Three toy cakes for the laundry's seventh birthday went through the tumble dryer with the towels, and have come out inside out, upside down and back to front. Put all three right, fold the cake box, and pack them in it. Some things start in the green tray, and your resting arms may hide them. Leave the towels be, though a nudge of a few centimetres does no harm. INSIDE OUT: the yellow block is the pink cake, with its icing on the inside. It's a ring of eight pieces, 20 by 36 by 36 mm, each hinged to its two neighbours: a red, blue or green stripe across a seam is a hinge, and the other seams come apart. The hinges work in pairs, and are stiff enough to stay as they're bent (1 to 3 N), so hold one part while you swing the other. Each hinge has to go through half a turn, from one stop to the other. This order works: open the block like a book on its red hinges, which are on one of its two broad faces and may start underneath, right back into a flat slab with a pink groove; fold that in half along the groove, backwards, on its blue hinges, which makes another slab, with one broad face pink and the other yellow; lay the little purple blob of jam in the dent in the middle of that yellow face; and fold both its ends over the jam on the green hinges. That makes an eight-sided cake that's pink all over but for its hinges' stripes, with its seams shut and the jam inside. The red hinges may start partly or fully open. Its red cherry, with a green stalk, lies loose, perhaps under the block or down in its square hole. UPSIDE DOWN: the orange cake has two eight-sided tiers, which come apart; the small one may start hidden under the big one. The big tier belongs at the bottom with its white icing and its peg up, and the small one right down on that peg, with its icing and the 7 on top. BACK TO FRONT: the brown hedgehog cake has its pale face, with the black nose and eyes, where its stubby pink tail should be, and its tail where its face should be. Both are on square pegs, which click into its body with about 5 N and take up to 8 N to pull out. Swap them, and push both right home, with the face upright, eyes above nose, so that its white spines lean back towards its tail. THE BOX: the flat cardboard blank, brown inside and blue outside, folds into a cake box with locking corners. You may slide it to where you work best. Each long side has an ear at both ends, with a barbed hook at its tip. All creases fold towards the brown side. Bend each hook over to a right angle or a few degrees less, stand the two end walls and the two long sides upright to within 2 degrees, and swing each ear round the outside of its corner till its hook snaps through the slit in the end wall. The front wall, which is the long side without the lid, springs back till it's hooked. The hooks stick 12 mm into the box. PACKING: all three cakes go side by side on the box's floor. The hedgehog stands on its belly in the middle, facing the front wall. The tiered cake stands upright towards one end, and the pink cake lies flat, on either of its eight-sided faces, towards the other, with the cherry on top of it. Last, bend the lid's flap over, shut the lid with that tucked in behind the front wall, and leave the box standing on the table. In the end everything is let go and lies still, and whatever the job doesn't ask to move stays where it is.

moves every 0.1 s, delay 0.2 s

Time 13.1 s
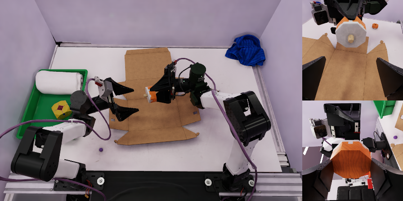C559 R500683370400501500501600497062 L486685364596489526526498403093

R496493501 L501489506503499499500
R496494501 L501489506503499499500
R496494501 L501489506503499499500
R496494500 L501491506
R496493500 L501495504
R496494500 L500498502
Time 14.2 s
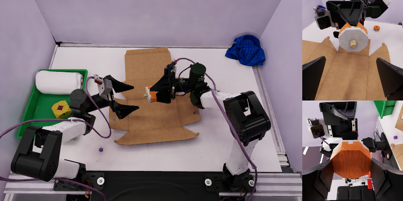C559 R500683370400501500501600498062 L486682366596488526526501404093

R496494500 L522503506495499502500
R496493501 L514505507496498502500
R497494500 L511506509497497502500
R498495501 L510505509498498501500
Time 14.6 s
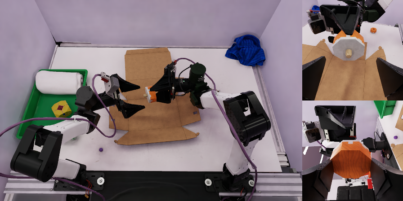C559 R500683370400501500501600498062 L493680365596489524524498403093

R499495502 L511504508
R499496502 L509502505
R499496502 L507501504
R499496502 L507500505
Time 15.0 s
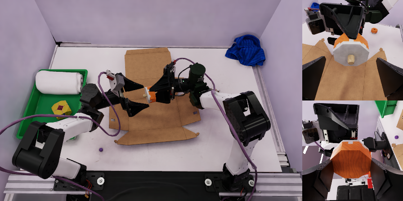C559 R500682370400501499501600498062 L496681367596490525525495403093

R499496502 L508500505
R499496502 L509501505
R499496502 L506501504
R499496502 L504501503
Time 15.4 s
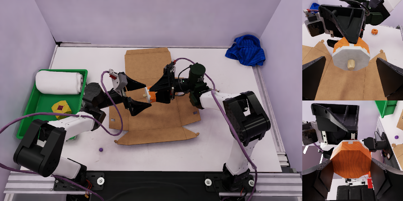C559 R500682370400501499501600498062 L499681368596490526525495403093

R499496502 L502501503
R499497501 L501501502
R500497501 L501502502
R500497500 L501501502
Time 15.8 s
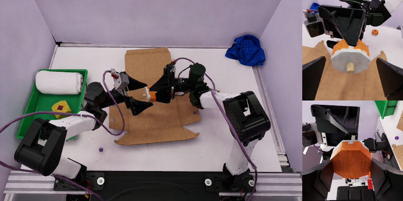C559 R500682370400501500501600498062 L500681368596490526526495404093

R500497500 L501501501
R500497500
R500497500
R500497500
R500497500
R500497500
R500497500
R500497500
R500497500
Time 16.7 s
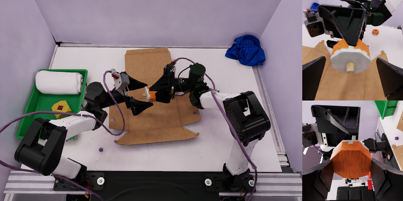C559 R500682370400500500500600498062 L500681369596490526526495404093

R500498500
R500498500 L500499500500500500460
R500498500 L500500500500500500460
R500498500 L500500500500500500460
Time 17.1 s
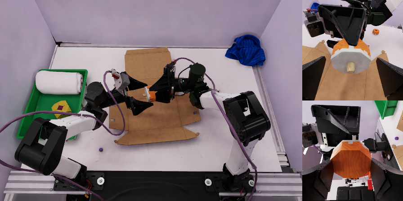C559 R500682370400500500500600498062 L500682369596491526526496404088

R500498500 L500500501500499500460
R500498499 L500500501500499500460
R500498499 L500500501500499500460
R500498500
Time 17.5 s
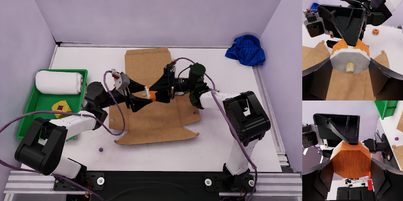C559 R500682370400500501500600498062 L500681369596490526526496403062

R500498500
R500498500
R500498499
R500498499
R500498499
R500498500
R500498499
R500498499
R500498499
R500498500
R499498500
R499498500
R499498499501500500519
R499498499501500500519
R499498499501500500518
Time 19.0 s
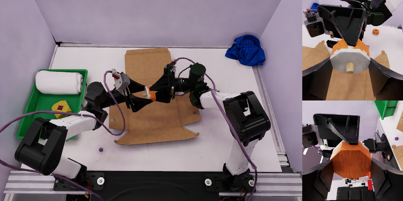C559 R500682370400500501500600498062 L500681369596490526526496404062

R500498500 L499499498
L499498496501503500490
L500498496501503500490
L500498495501503500490
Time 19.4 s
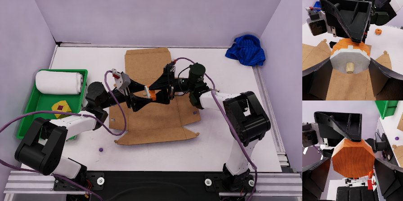C559 R499682370400500500500600499080 L500682370595491529529495404062

L501497495501503499490
L500497495501503499490
R515500502 L500496495501503499490
R530500502 L500496496501503499490
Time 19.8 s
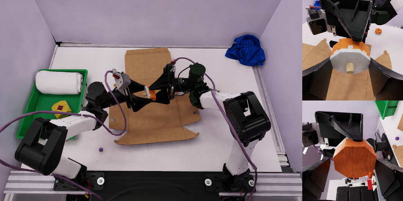C559 R499681370400500500500600499080 L500682370595492529529495404062

R542504500501500495500 L490499493500503501490
R551511497501500491500 L479503490498502503490
R538512493499499491500 L481504489498503503490
R536519488498498487500 L482508489495501507490
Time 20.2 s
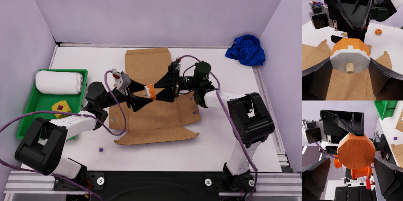C559 R509679372400502504502600503080 L499682370595492530530495405062

R536528487496497483500 L489514489492501512490
R535529488495498482500 L492517489490501513490
R544529485496499480500 L492515493489500515490
R549531480496499478500 L494512497489498515490
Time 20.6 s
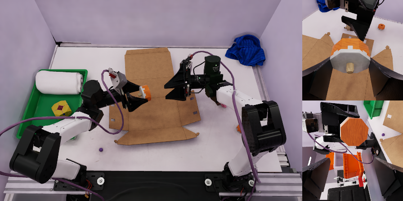C559 R516680372401512505512599508080 L495684370595500533533493406062

R544529479496499480500 L495511498491498514490
R547529477496499478500 L495512497490497515490
R547531476495499477500 L494514496489497516490
R540528478494499480500 L495510496490498513490
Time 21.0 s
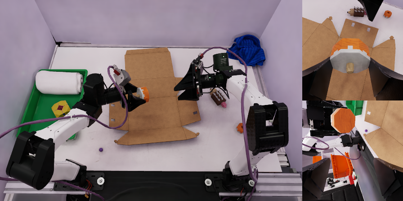C559 R528684372405529509530595511080 L493688371592517537539490408062

R541527480494499480500 L495509497490498514490
R543525481495500480500 L495513497489497515490
R539521484496500483500 L496512497490498513490
R541520485496500482500 L496515498488497514490
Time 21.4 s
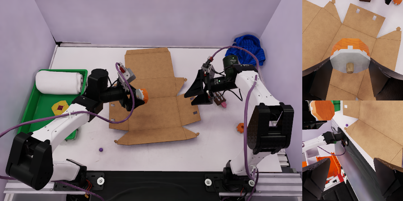C559 R542691368414550511552585512080 L491691372585536539546488412062

R542518484497500481500 L495518498487496515490
R537515485498500483500 L496515499488497513490
R540515485498501482500 L497514498488497513490
R542516484498501481500 L495514499488496514490
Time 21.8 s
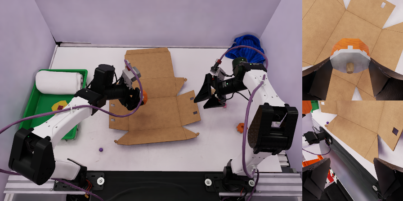C559 R554696366426565514567573512080 L490695372576552539552488415062

R537516485497501484500 L496512499489497512490
R540517485497502483500 L497512499489497512490
R542519484497502482500 L496513498488496513490
R537519483496501484500 L497511498489496512490
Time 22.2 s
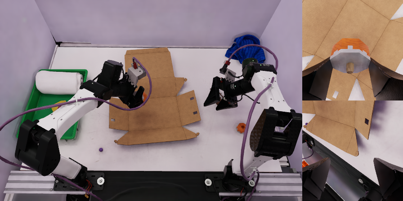C559 R564698365438576518578561514080 L489698373567565537557488419062

R539521481496502483500 L497512498488496512490
R541524480495502482500 L495513497487495513490
R537523482495502484500 L496511498488495511490
R540523485496502483500 L496512497487494512490
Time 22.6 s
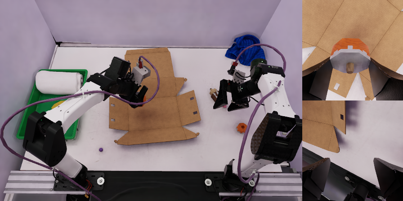C559 R576701363453585522588545514080 L487701374554577534562491422062

R542524486498502482500 L496513496486493513490
R537523486497501484500 L496512496487493511490
R540524486498502483500 L496514496486493512490
R542524487499502482500 L494515494486492513490
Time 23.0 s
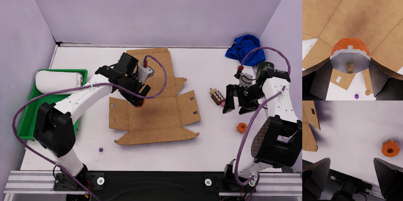C559 R588705361470592525595528512080 L486704376541587529566494425062

R538524488498502484500 L495513495487492512490
R533532488498502486500 L496515494487492512490
R527538491498501488500 L494516493486492512490
R522544491497501491500 L495515493487492511490
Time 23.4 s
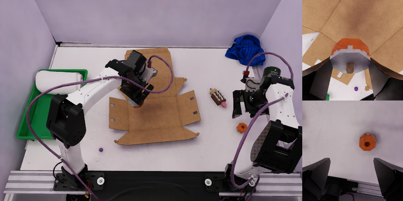C559 R599709358487595527599511511080 L485708377526594523570498429062

R517535493497501494500 L496512493489493508490
R511523497498501496500 L496515490491494506490
R506516497 L497516491492495504490
R502515494497501501500 L499518492493495502490
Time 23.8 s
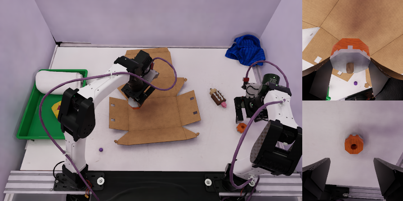C559 R605717357497596528599500510080 L484712378514598517574501432062

R499515491495501502500 L500519493493496501490
R498515489494501503500 L501518493494496501490
R498515489494501503500 L501517493494496500490
R497515489494501503500 L501517493495496500490
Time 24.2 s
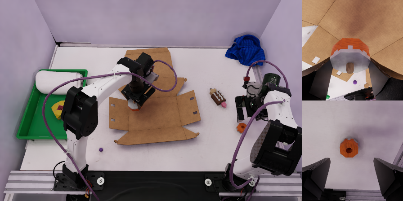C559 R606717358499595530599497511080 L483716377510599514575502433062

R497515489494502503500 L501518493494496500490
R497515489494502503500 L501520492494496500490
R497515489494502503500 L500518491494496500490
R497515489494502503500 L500516491494497500490
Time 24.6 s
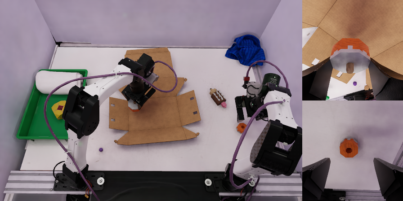C559 R607717359499595530599497511080 L484717378509599514575503434062

R497515489494502503500 L500512491495497500490
R497513490495502503500 L501511491495497499490
R499510493496501502500 L501511491495497499490
R499506496498501502500 L501511491495497499490
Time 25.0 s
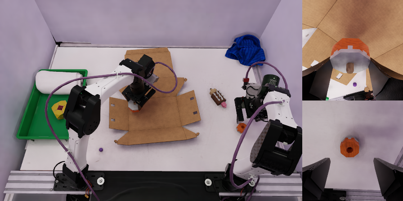C559 R606719357499596528599498511080 L483719378508599513575503434062

R499503498 L500511490494497499490
R499503498 L500511490494497499490
R499502499 L500511490494497499490
R499502499 L500511490494497499490
R499502499 L500511490494497499490
R499502499 L500510491495497499490
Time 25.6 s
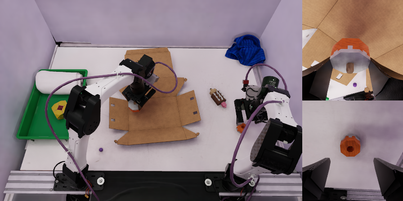C559 R606720356498596527599499510080 L484719378508599514576503435062

R499502499 L501507493496498499490
R499502499 L502503495497499499490
R498502499 L503500497
R498502499 L503499498
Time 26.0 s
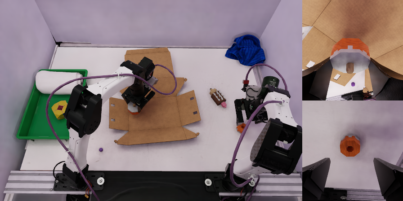C559 R606720356498596527599499510080 L483721376506599511577502436062

R498501500 L503499498
R498501500 L503498498
R498501500 L503498498
R498501500 L503498498
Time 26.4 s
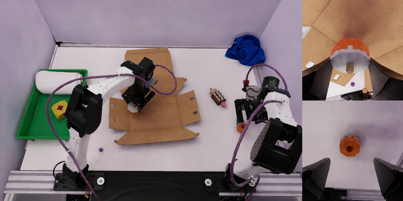C559 R606720356498597526600500510080 L483722376506599510577502436062

R498500500 L503498498
R498500500 L503498498
R498500500 L503497498
R498500500 L503497498
R498500500 L502498498
R498500500 L502498499
L502498499
L503505497
L503512496
L503513496
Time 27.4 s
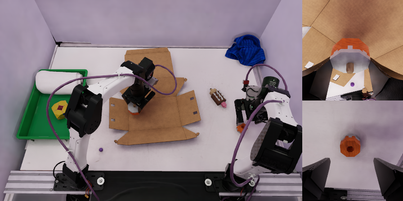C559 R606720356497596526600500510080 L483722376506599510577502436062

L504515496
L505513498
L505513499
L504512498499501499490
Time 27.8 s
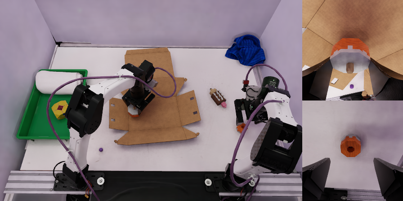C559 R606720356497596526600500510080 L483726375506599509577502437062

L504509499
L504508499
L503508499
L503509498
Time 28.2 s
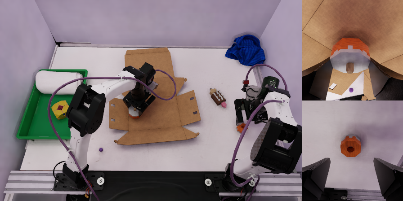C559 R606720356497596526600500510080 L483729375505599509577501436062

L502509498
L502507498
L503504499
L503503499
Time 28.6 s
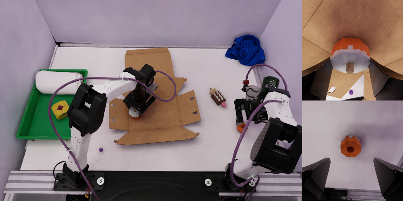C559 R606720356497596526600500510080 L483731375505599509577501436062

L503503499
L503503499
L503503499
L503503499
L502503499
L503503499
L502503499
L502503499
L502503499
L502503499
R498510498500500500493 L502503499500501499526
R497521496499499500493 L502503499500501499526
R497529496500499500494 L502503499500500499525
R499530500
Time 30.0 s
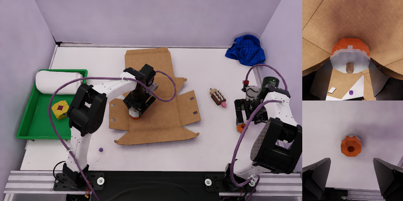C559 R606721355497597525600501510076 L484731375506599509577501436073

R502525506503500498500 L499485500
R504519510504500498500 L498475500
R504515510504500498500 L497467499
R503510509504500498500 L499467501
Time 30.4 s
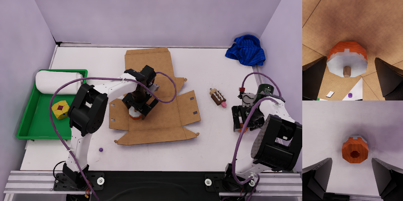C559 R604730352495597522600503510073 L484733375507599509577500436087

R502506507504500498500 L499466501
R502503506503499498500 L498467501
R502501505503499498500 L498465501
R501501504 L499465502
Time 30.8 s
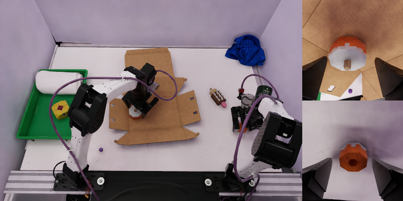C559 R605733354496597524600502509073 L484729374506600507577500436087

R501501504 L499466502
R501501503 L498467501
R501501503 L498468501
R501501503 L498468501
